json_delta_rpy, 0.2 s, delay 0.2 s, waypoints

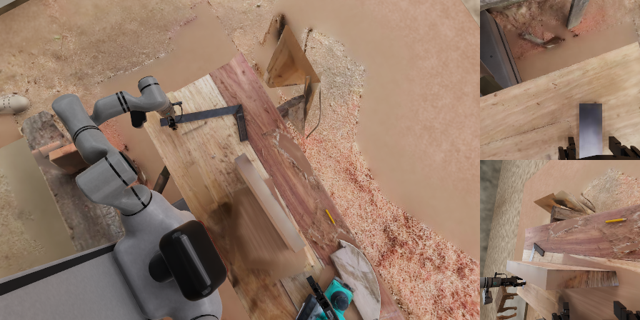R 286 -279 222, 5 79 -61, 14 -61 -78, 64. L 148 429 21, 0 1 -100, 33 95 1, 52. Camera 216 41 1247, 6 11 -99, 87 -49 0

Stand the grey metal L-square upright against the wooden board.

{"right": {"position": {"x": -0.2, "y": 0.0, "z": 0.0}, "rotation": {"roll": 0.1, "pitch": 0.1, "yaw": 0.0}}, "left": {"position": {"x": 0.8, "y": -0.2, "z": -10.2}, "rotation": {"roll": 0.3, "pitch": 0.3, "yaw": -0.2}, "grip": 0.80}}
